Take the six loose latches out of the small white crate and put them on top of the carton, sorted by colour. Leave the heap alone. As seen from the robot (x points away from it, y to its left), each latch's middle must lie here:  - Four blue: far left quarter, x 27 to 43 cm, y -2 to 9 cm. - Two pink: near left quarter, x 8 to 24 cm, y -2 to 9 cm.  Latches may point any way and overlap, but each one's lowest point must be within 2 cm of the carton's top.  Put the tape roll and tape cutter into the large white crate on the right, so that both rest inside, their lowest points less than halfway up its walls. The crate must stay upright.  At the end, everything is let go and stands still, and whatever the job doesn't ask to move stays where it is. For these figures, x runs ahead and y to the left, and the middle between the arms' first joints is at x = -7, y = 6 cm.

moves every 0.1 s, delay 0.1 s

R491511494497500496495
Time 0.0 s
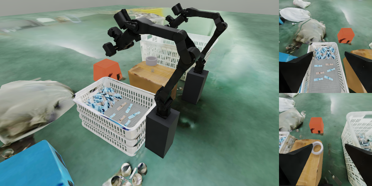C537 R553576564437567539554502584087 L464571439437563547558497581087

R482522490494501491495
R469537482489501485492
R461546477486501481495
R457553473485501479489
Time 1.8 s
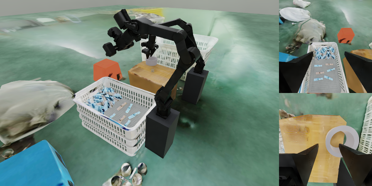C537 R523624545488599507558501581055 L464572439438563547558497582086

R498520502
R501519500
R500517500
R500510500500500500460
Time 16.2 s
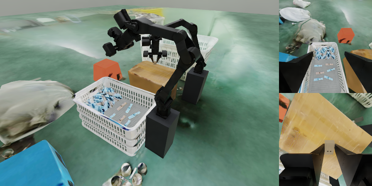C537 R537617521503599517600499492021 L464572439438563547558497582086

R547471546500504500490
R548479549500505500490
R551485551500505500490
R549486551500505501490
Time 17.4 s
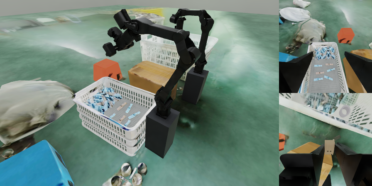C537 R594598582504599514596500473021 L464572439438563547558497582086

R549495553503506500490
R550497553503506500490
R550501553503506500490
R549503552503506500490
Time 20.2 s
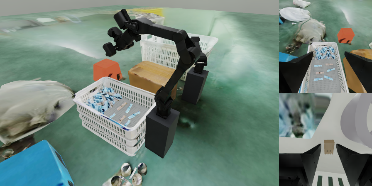C537 R632708619505599512590501457040 L464572439438563547558497582086

R500498502
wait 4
R501487499 L502511498496508499500
R501474500 L504521495492516499500
R501455500 L505529493488523499500
R500442500 L505533492487524499500
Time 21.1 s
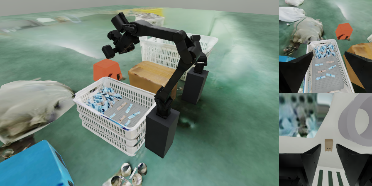C537 R632698620505599512590501457040 L465578437448568551572503570086

R500434500 L506535492487525498500
R499433499 L506534492487525498500
R499434498 L505533492487525498500
R500434499 L506534492487525498500
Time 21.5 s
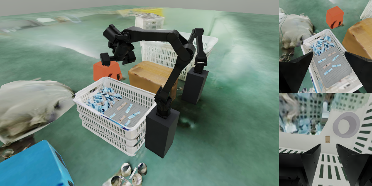C537 R632671620505599512590501457040 L467592433469579553591510540086

R500433500 L506533492487526498500
R500433500 L506535491486526498500
R499432500502500500500 L506534491487525498500
R498433500 L505533491487525499500
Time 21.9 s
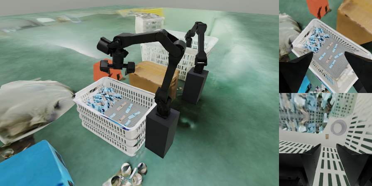C537 R632644621505599513590501457040 L470605429489588546599510503086

R498433499503500499500 L505534490487525498500
R498432499504500499500 L505535490487526498500
R499434499503500500500 L505534491487525498500
R499435500503500500500 L505534491486525499500
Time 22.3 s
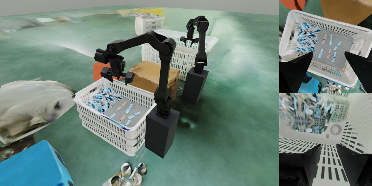C537 R631617622505598517591503458040 L471619425506595530594505466086

R499450499 L505530491488522499500
R499465500 L504526492490520499500
R499484500 L502515496494511499500
R500495500 L500504498498504500500
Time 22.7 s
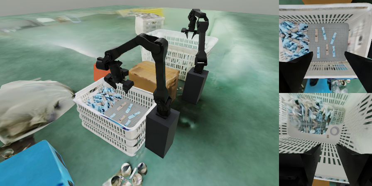C537 R631601622505598519591503458040 L473628422514598514582497442086

hold
hold
hold
hold
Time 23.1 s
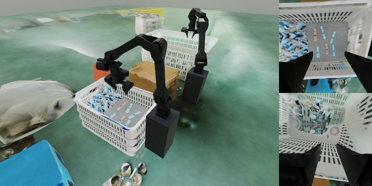C537 R631602622505598518591503458040 L473628422514598514582497443086

hold
L502510506501497499493
L503521511502495499493
L507538519504491497483
L509549524505488497488
L510555527506486496478
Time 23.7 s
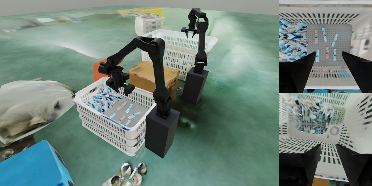C537 R631602622505598518591503458040 L475642429514597521588497452056

L510557527506486496493
L509557524505489497487
L508557520503493498500
L505545513501497499495
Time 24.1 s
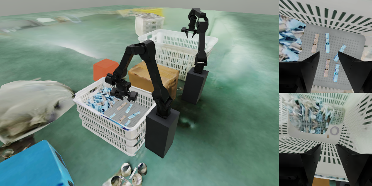C537 R631602622505598518591503458040 L479665439514595529594496466039

L504534507500499500505
L502517503
L502507501
hold
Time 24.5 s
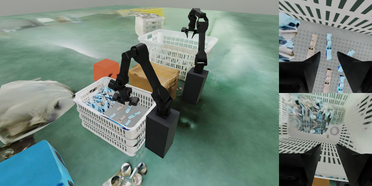C537 R631602622505598518591503458040 L480673441514595529594497466045

hold
hold
hold
L501508499
L502515498
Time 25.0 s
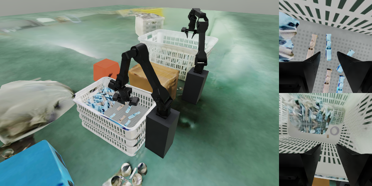C537 R631602622505598518591503458040 L480674441514595529594497466045

L503519499
L502519499
L500515500
L500512500
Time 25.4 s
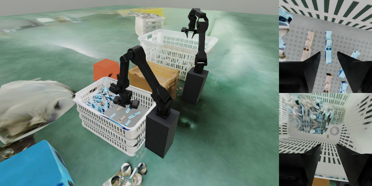C537 R631602622505598518591503458040 L481681440514595529594497467045

L500507500500500499462
L500503500500500499462
L500501500500500500478
L500500500500500500492
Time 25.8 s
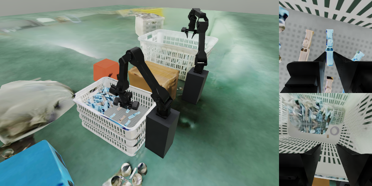C537 R631602622505598518591503458040 L480683440514595529594496467015

L501501499500500500493
L501500500500500500493
hold
hold
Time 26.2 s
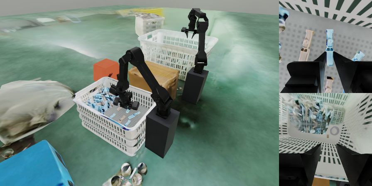C537 R631602622505598518591503458040 L480683440514595529594496467015

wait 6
L500487500
L500474500
L499454496
L499440493
L498432494
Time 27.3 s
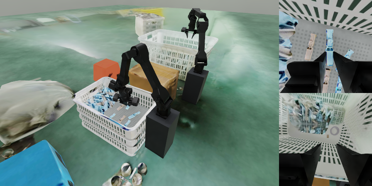C537 R631602622505598518591503458040 L480667439514595529594496467015

L499432496
L500433508
L502435519
L503446538502500501490
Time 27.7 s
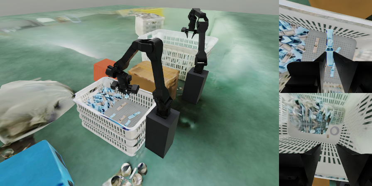C537 R631602622505598518591503458040 L481640441515595529594496467015

L505457551504499502490
L506473562505499502490
L507484566504499501490
L506491568504499501490
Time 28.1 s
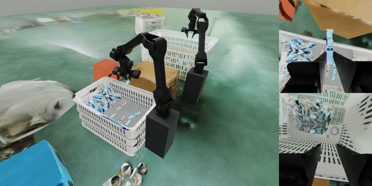C537 R631602622505598518591503458040 L483628464512593533595499467015

L506493568504498502490
L506493568505498502490
L507493569505499502490
L507494569504499501490
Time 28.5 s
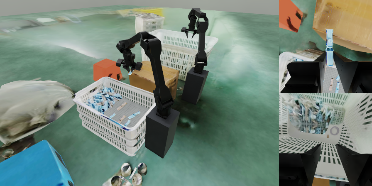C537 R631602622505598518591503458040 L485626492509592539595504469015

L506495567504498501490
L506507557503499501490
L504518548
L501523527
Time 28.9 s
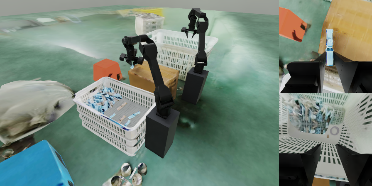C537 R631602622505598518591503458040 L487630515507591542595506470015

L501523513
L500513504500500500516
L500505502500500500516
L500500500501500500514
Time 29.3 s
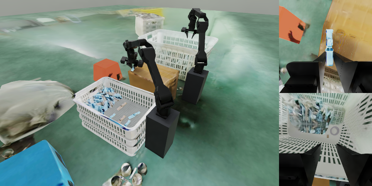C537 R631602622505598518591503458040 L487636518507591541595505471034

hold
hold
L499498501
hold
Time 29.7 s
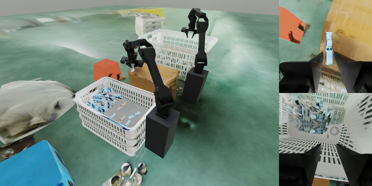C537 R631602622505598518591503458040 L487636518507590542595506471029

hold
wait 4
L498490494
L497480487
L493481463498500500500
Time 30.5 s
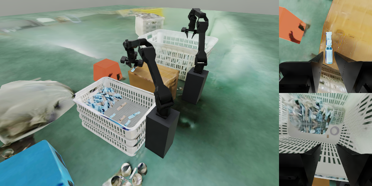C537 R631602622505598518591503458040 L487632516507590542596506471029

L489488444497501500500
L486498433494503501505
L486503431493505502505
L488506431492505502505
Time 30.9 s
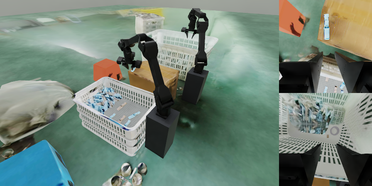C537 R631602622505598518591503458040 L482629491508593536594504467034

L487507430491505502500
L486507430491505502500
L487507430491505502500
L487506431492505502505
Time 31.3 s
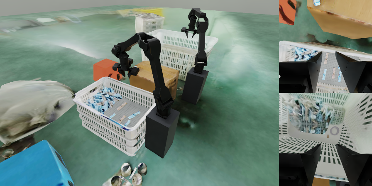C537 R631602622505598518591503458040 L477631463508597524592502460035

L487506431491505502505
L487510431491505501500
L487513431491505502500
L487522434491505502500
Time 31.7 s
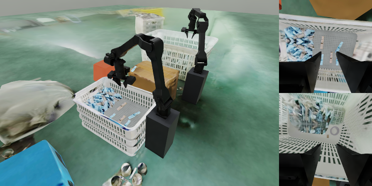C537 R631602622505598518591503458040 L472634435508599513589499454040

L487529438492505502500
L488543448494503501500
L490552457497502500500
L493562472
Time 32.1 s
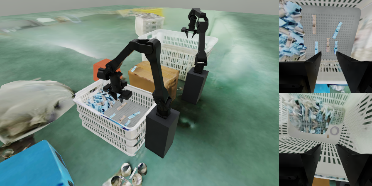C537 R631602622505598518591503458040 L468650414507600505587496450040

L495566483
L497554493
L498540498
L499520500
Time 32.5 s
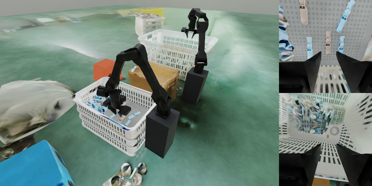C537 R631602622505598518591503458040 L467671410507600505587496450040

L500507500
hold
hold
hold
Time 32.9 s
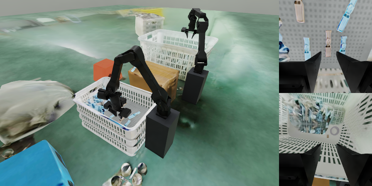C537 R631602622505598518591503458040 L467673410507600505586496450040

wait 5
L501508499
L503516498
L502520497
L501519498
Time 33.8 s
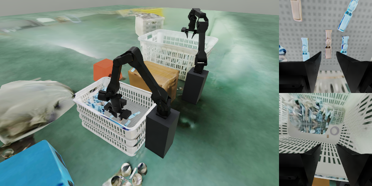C537 R631602622505598518591503458040 L467678409507600505586496450040

L500516499
L500513500
L500507500500500501467
L499502500500500501467
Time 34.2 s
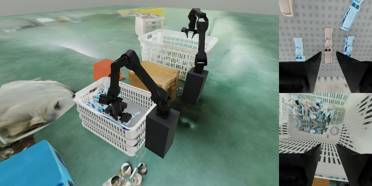C537 R631602622505598518591503458040 L467683409507600505586497450026

L500501500500500500481
L500500501500500500493
L500500500500500500493
L500500500500500500493
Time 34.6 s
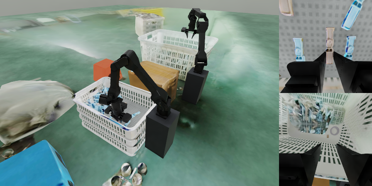C537 R631602622505598518591503458040 L467683409506600505586497450015

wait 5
L501485499
L501470499500499499490
L502448500
L504433501
L509427508
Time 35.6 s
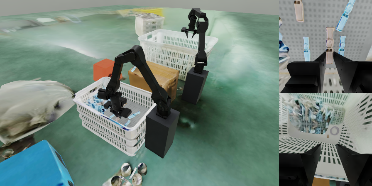C537 R631602622505598518591503458040 L467665409507600505587497450015

L515429513
L525437525500499500490
L531444535500497500490
L539458545500495500490
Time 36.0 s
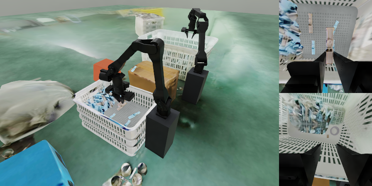C537 R631602622505598518591503458040 L476639418507600505587496451015

L543468550500495500490
L546482555500495500490
L547489557500494500490
L548493557500494500490
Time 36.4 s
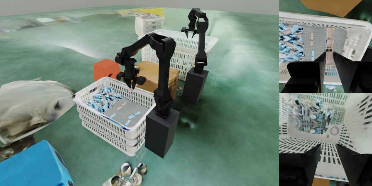C537 R631602622505598518591503458040 L494630440506600504591496458015

L548494556500494500490
L547494557500494501490
L547494557500494500490
L547495557500494500490
